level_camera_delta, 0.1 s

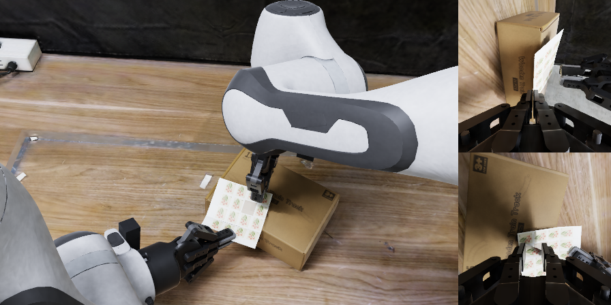R 55 673 442, -8 98 -18, -36 -20 -91, 21. L -8 716 366, 80 27 54, 12 -95 30, 2. Camera 794, 0 79 61, 100 0 0

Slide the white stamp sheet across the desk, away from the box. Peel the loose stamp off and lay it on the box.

R506501501504500498487 L465491494501500499498
